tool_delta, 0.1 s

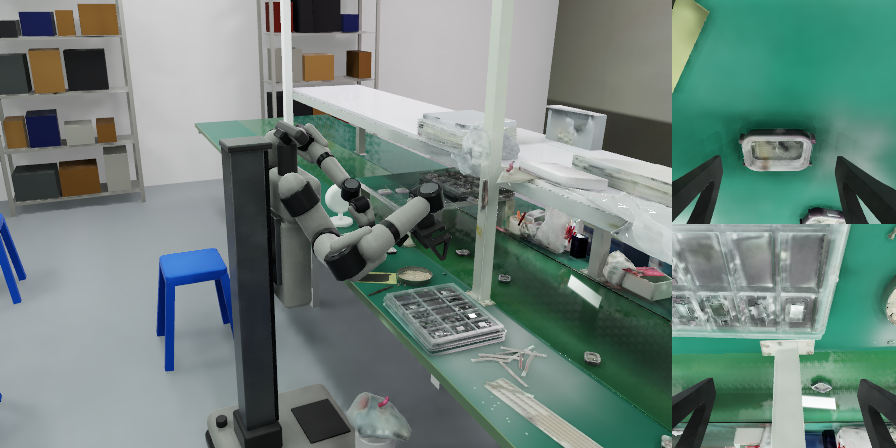R 280 647 1554, 32 94 11, -33 0 94, 89. L 124 801 1871, 16 98 12, -54 -1 84, 72. Base. Camera 830, 0 34 94, 100 0 0

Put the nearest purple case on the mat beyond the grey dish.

R500500500500500500500 L498502503500500500501 B500500500
